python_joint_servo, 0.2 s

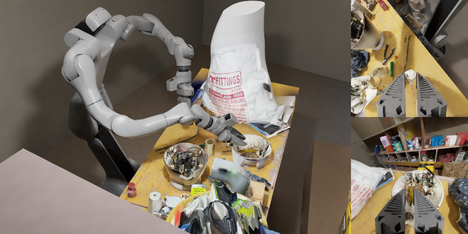R joints -36 -16 -46 -84 64 -42 -23, 669 109 103, 62 48 -63, 41 -87 -26, 28. L joints 94 76 -7 -135 11 3 -68, 337 198 112, 14 -32 -94, -78 55 -30, 38. Camera 888 -1465 1308, -28 78 -56, 94 34 0
right.servo_j([-0.623, -0.279, -0.795, -1.460, 1.118, -0.731, -0.408])
right.gripper.move(0.028)
left.servo_j([1.649, 1.334, -0.127, -2.362, 0.196, 0.057, -1.185])
left.gripper.move(0.038)

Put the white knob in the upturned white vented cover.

right.servo_j([-0.669, -0.293, -0.707, -1.570, 1.130, -0.837, -0.455])
right.gripper.move(0.030)
left.gripper.move(0.000)
